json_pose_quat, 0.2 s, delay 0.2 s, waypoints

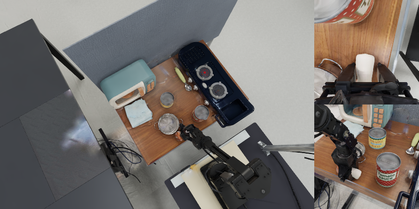R 219 25 19, 13 2 -99, -98 -13 -13, 32. Camera 216 176 889, 21 -12 -97, -50 -87 0
{"arm": {"position": [0.219, 0.025, 0.019], "rotation": [0.051, -0.752, 0.656, -0.042], "gripper": 0.032}}

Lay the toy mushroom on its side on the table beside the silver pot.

{"arm": {"position": [0.224, 0.030, 0.057], "rotation": [0.054, -0.751, 0.656, -0.045], "gripper": 0.034}}
